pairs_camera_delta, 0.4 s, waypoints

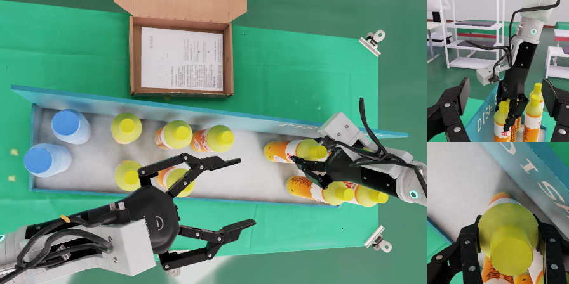R 192 20 780, -43 -16 89, 71 -67 22, 48. L 37 63 464, 94 -24 26, 24 97 3, 75. Camera 889, 26 -3 -96

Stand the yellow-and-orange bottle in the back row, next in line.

R: position x=-1 y=+0 z=-2 rotation rx=-0.1 ry=+0.3 rz=-0.1 grip=+16 | L: position x=+0 y=+0 z=+0 rotation rx=+0.1 ry=+0.0 rz=-0.1 grip=+1
